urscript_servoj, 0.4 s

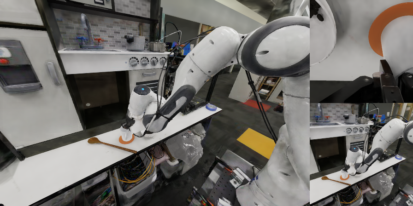R joints 17 26 3 -118 -31 164 51, 638 234 79, 40 0 -92, 8 100 4, 8. Camera 153 465 558, 66 -58 -48, -64 -77 5
servoj([0.2899, 0.4584, 0.0517, -2.0595, -0.5328, 2.8666, 0.8848])
rq_move(233)

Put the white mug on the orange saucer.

servoj([0.3047, 0.4902, 0.0340, -2.0439, -0.5457, 2.8850, 0.9033])
rq_move(255)
